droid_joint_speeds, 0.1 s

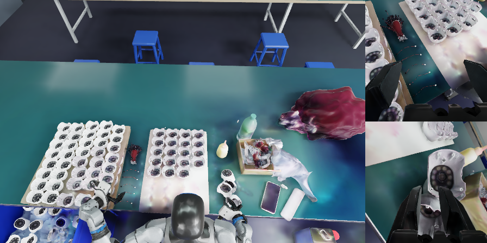R joints 46 -13 -23 -45 -16 -15 43, 162 -188 77, 84 33 -43, 54 -51 67, 22. L joints 51 70 90 -4 -40 48 -84, 164 347 210, 72 -39 -58, -46 -89 4, 82. Camera -121 16 1184, 57 3 -82, 4 -100 -1

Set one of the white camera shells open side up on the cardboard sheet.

[-0.52, 0.02, 0.36, 0.14, -0.37, 0.35, 0.00, 0.73, 0.00, 0.00, 0.00, 0.00, 0.00, 0.00, 0.00, 0.00]
